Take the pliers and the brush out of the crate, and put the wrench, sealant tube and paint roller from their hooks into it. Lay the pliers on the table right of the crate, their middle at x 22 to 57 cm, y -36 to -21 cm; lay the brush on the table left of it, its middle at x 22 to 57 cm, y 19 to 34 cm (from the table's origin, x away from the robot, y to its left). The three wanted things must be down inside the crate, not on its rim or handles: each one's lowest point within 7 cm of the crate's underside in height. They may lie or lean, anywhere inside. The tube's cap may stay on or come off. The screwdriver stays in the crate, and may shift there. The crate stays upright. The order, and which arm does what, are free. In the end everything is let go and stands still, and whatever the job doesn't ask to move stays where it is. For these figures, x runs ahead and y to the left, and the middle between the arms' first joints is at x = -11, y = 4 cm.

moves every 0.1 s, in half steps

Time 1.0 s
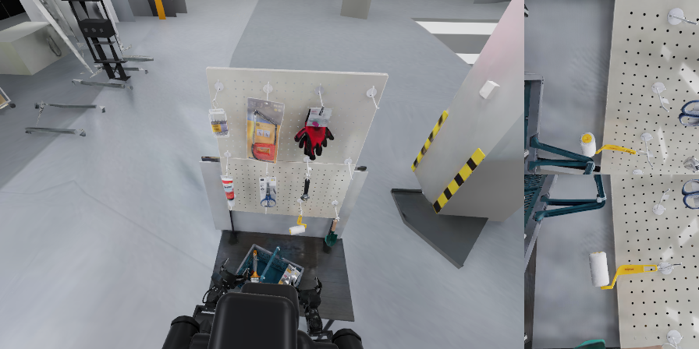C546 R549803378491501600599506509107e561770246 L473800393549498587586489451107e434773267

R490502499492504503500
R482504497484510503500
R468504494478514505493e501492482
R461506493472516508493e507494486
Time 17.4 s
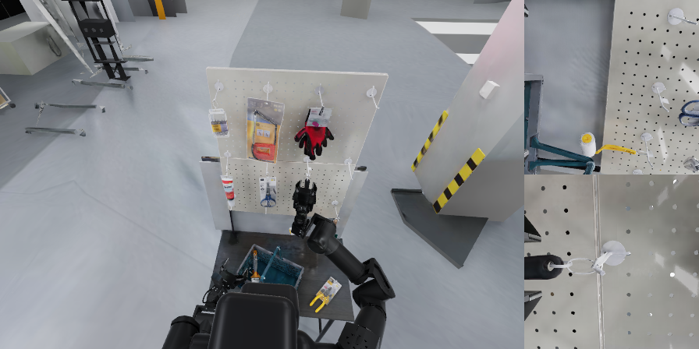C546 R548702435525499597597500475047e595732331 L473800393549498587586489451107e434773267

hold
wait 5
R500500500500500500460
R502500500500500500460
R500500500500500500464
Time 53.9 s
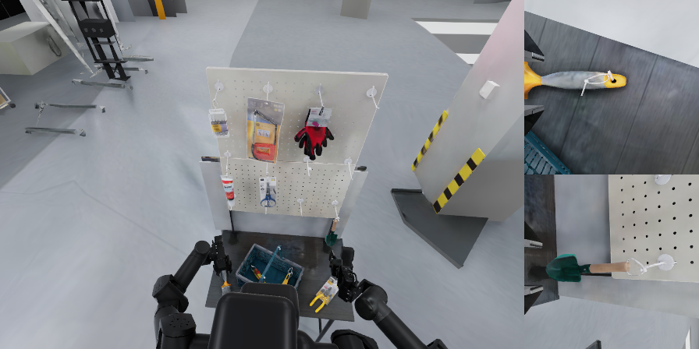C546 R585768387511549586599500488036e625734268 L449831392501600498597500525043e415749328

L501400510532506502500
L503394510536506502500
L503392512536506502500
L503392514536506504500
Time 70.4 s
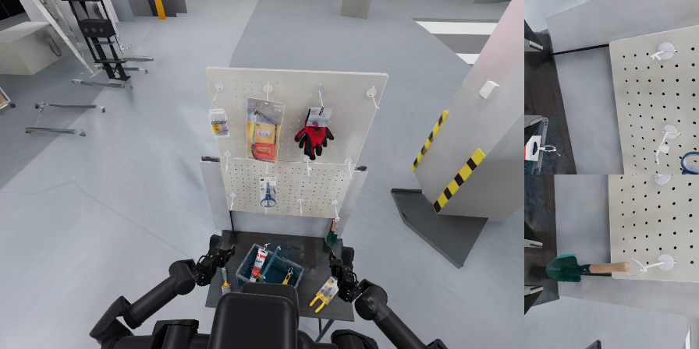C546 R585768387511549586599500488036e625734268 L459768397526550583595501470061e382737297

hold
hold
hold
hold
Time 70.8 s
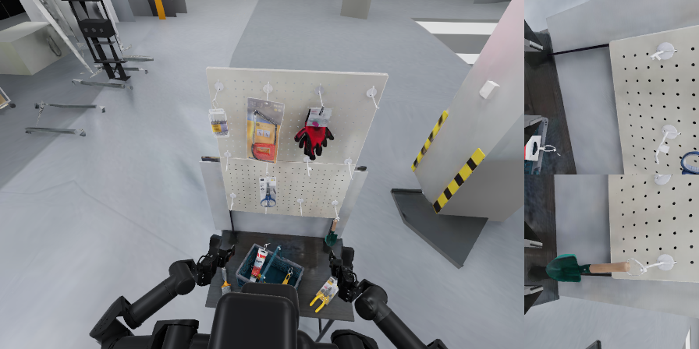C546 R585768387511549586599500488036e625734268 L459768397526550583595501470061e382737297

done
